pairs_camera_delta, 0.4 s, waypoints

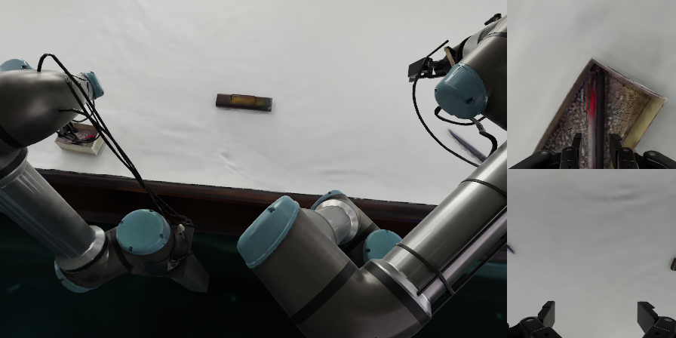R 427 -217 710, 4 -3 100, -100 -8 4, 88. L -654 -125 1070, -2 47 88, 35 83 -43, 34. Camera 954, 2 -47 -88

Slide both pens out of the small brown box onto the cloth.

L: position x=+0 y=+15 z=+27 rotation rx=-0.2 ry=+0.0 rz=-0.1 grip=+1
